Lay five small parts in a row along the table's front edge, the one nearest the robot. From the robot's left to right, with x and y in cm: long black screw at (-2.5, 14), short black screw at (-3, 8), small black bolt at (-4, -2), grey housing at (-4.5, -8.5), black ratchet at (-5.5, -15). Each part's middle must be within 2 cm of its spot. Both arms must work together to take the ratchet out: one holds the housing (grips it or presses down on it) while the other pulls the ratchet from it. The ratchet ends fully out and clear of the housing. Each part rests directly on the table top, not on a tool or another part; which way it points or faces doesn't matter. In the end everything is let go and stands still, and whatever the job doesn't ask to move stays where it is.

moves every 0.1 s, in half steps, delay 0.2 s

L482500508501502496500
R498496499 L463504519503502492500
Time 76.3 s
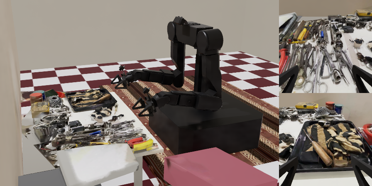C520 R454675762411534469466498594099e564675812 L493676651412535467465500594099e608676683

R498496499 L421500535505504487486
L390498551509508482486
L367496566511510483481
L370500563509508480490
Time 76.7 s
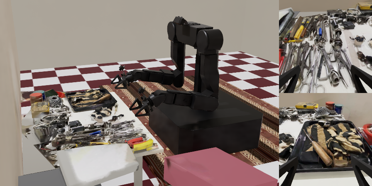C520 R454675762411534469466498594099e564675812 L483677655416545470467502594084e597676682

L372510566511510476483
L371510568509510476489e361460490
L375516561509508476484e367450485
L379522562506512477491
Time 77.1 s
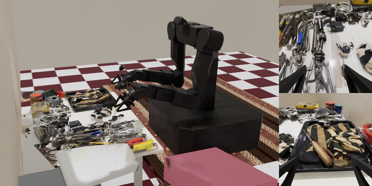C520 R454675762411534469466498594099e564675812 L459677664423558476470501596063e572671682

L416542548508508477493
L453558536508508477500
L483556517506504485500e476482483
L494546511503502491500e489488479
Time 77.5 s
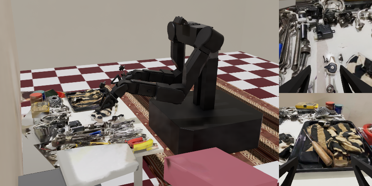C520 R454675762411534469466498594099e564675812 L441680671429568481475501597053e553664680

L499526504498504495500
L498512489
L497502490
L498502495
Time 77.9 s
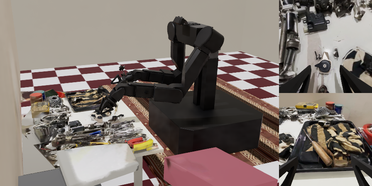C520 R454675762411534469466498594099e564675812 L442687674432572484478500597053e551662679

L498500495
L498500495
L498500495
L498500495
L498500495
L499500496
hold
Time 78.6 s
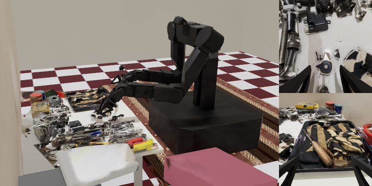C520 R454675762411534469466498594099e564675812 L441687674433572484477500597053e551662678

hold
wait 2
L496510499
L493520495
L493530495
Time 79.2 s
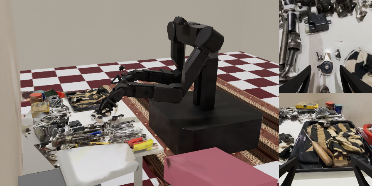C520 R454675762411534469466498594099e564675812 L441687674432572484477500597053e551661678

L494532498
L498526499e495492485
L501518503e497494484
L501508498
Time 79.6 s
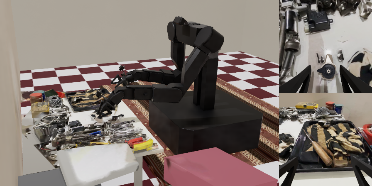C520 R454675762411534469466498594099e564675812 L440693673432572485476498597053e550661677

L499506502
L498502506
L498502506
L498500506
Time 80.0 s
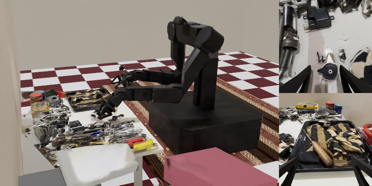C520 R454675762411534469466498594099e564675812 L440694672433572484477500597053e550660676

L498500506
L498498506
L500498506
L500498506
L498498506
L499498504
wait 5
R510504491500492500500 L499500502500500500492
R520508482501484498500 L500500500500500500492
R535516468503470497492 L500494500500500500485
R552524462506460496492 L500486500500500500485
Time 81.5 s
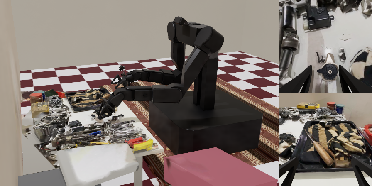C520 R455675759413534464462499592099e563675814 L440694672433572484477500597045e550660676

R558528459508454496486 L499462502499510502485
R556526457505454498491 L497442501499518502485e502488460
R549530454506454496487 L509432503498532506492e518488439
R549538452507454494492 L523434500493546506492
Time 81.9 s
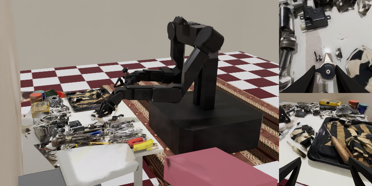C520 R464678750428536440435497576082e561672823 L440690676433574491483498599037e551659672

R541540451507454494488 L553456524496552505492
R531534450506456496493 L576482547497552503490
R520530446504456499489 L591500561499554502490
R523534442505454498493 L598516564499554497490
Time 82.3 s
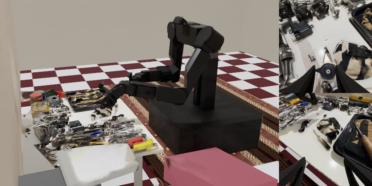C520 R476686737456540420412498547065e552668829 L449679684432571518526500597037e557659661

R520542446508456496488 L591510555498552499490
R514540445506456496492 L586502557499552502490
R508536454506464496491 L589508558497552501490
R502530467505474498500 L595514560498554499490
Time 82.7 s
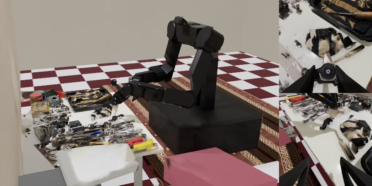C520 R482691726482542411402499519052e540666828 L464680696442571540557500582037e565659655

R501522481505482498500 L578530548498552499490
R500518487504488499500 L557544531498550499490
R497508490502494501500 L530558507498538495490
R498506493 L506562485496526494490
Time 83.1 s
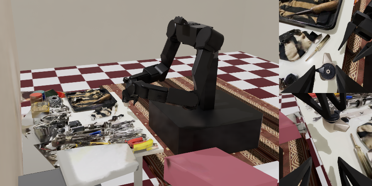C520 R483695721495544410400501505048e531665824 L480684709462570560585501553037e567657650

R498502495 L493546478495512496490
R497500497 L495534483498504495490
R497500497 L500522494
R497500497 L498514495
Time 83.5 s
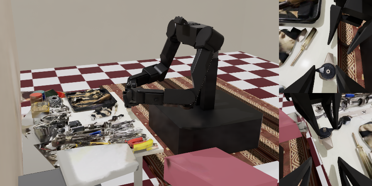C520 R483696721496545411400501505048e530665824 L481692708471572564591500541037e563654648

R497500497 L497506497
R497498497 L497502497
L499502496
L499502496
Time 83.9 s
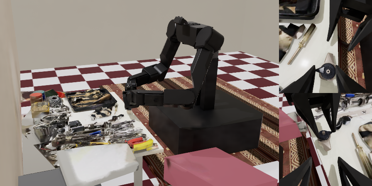C520 R483696721496545411400500504048e530665824 L481694707472572563591500541037e563654648

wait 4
R501508475
R502514454
R506512438
R505510440
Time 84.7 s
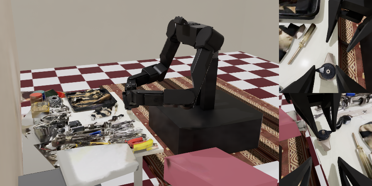C520 R483698716496545411400499504048e529665820 L481694707472572563591500541037e563654648

R500510460
R500506472
R497504484
R498502489
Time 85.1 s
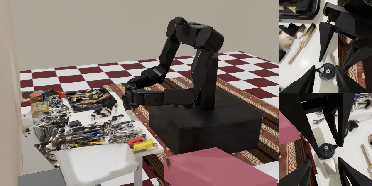C520 R483699708497545411400500503048e527667813 L481694707472572563591500541037e563654648

R498500493
R501500496
hold
hold
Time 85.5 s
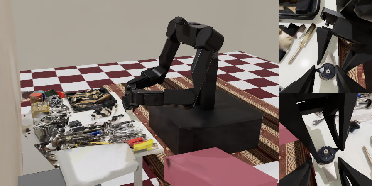C520 R483699707497545411400500504046e527667812 L481694707472572563591500541037e563654648

R501500498500498500492
R501500498500498500492
R498500499500500500485
R500500500500500500485
R502500501500500500485
R503500499500498500487
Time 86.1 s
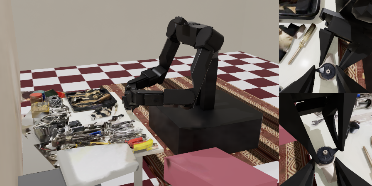C520 R483700707496545411400500504031e527667812 L481694707472572564591500541037e563654648

R503500499500500500492
R502500501500500500492
R503500499500500500492
hold
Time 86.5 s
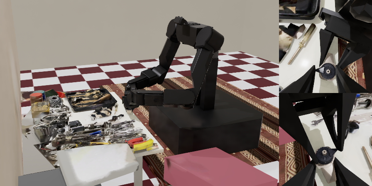C520 R483700707497545411400500504031e527667812 L481694707472572564591500541037e563654648

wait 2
L500496500
L499490502
R500502500 L499482502
L499474504
R499504504 L498466506
R499504504 L498458506502502505490
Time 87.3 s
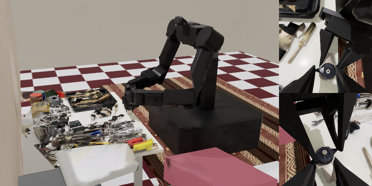C520 R483699707497545411400500503031e527667812 L481694707473573562591498542037e563654648

R497504503 L496458505502502507490
R497502503 L497464501502502507490
R499504504 L498472499
R499504504 L497478497
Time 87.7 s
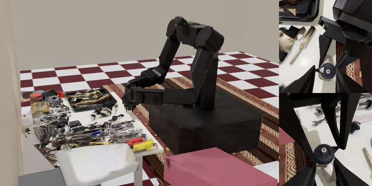C520 R483699706497545411400499503031e527667812 L482689709473573563591498540037e563654648

R499504504 L498484495
R499504502 L498486495
R499504502 L498486495
R499502502 L498486495
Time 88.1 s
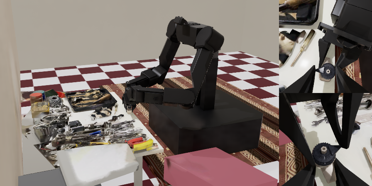C520 R483700707497545411400500503031e527667812 L482688709473572564592499540037e563653647

R499502502 L498490495
R499502502 L499494497
hold
hold
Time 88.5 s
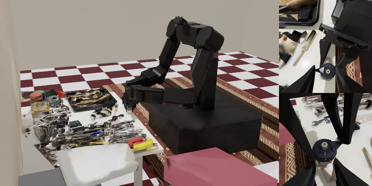C520 R483700707497545411400499503031e527667812 L481687708472572564592500540037e563653647

hold
hold
R502502501501500498515
R502500501501500498515
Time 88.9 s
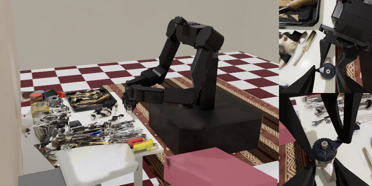C520 R483700707497545411400500503032e527667811 L481687708472572564592500540037e563653647

R500498500498500499512
R501494498
R500486523
R501478549
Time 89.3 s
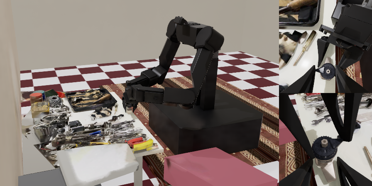C520 R483700707497545411400500503045e527667814 L481687708472572564592500540037e563653647

R491468584504512499500 L491500520500492500490
R482468606511526498500 L483500541500482500490
R481460599514534497496 L479506582502472501490
R479454586514538497500 L479514622506468500490
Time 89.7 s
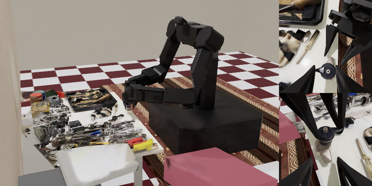C520 R481696722489552415401503515044e533666821 L476686707463574557585503552037e563656652

R470450576511540498494 L497536612510484497490
R467454578513540498500 L505550568507498498490
R458458580515540499500 L507556522
R451458580514538497500 L509554510500500494490
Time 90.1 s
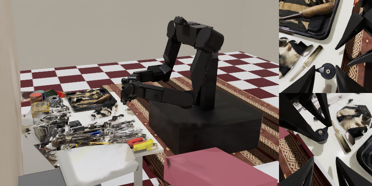C520 R475691735471562427408503540039e540667827 L473689722455571555579503561037e563661660

R456464567511532498500 L513540511
R464472553508524501500 L515534512500500494490
R478480532506516502495 L515528516500502494490
R482486525504512501495 L515524516499502496490
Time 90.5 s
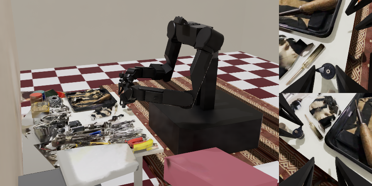C520 R467686747458569441419502559039e543667829 L472693721455571554578502563037e563662661

R488486515502506501500 L512522513
R490488511 L513520516
R492488505 L513520516
R493490508 L512516513
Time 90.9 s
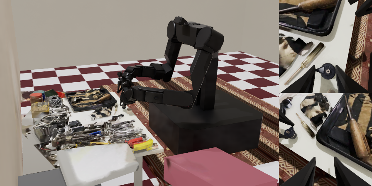C520 R466686750457571445422501563034e544667829 L473694721455571554578502563037e563662661

R493490506 L505508510501502498530
R493490506 L500500511501502498530
R493490506 L497498508500500500522
R493490506 L498496506502500501505
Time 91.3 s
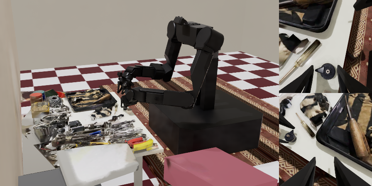C520 R466686750457571445422501563034e544667829 L474697722457572554578500562061e564662661

R494492504
R497494503
R497496503
R497496503
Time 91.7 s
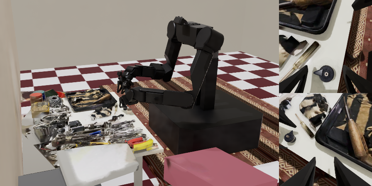C520 R465685751456571445423501563034e544667829 L474696723457572555578500562065e564663662

R500498500
hold
hold
hold
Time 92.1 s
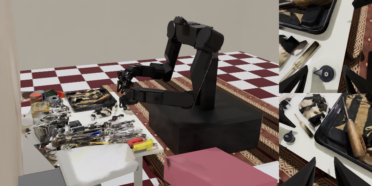C520 R465685751455571445423500563034e544667829 L474696723457572555578500562065e564663662

hold
L497476497500490500500
L497454497499480502500
L485434488504466506494
L472434473504456506494
L448456438502450505490
L434476418504450506494
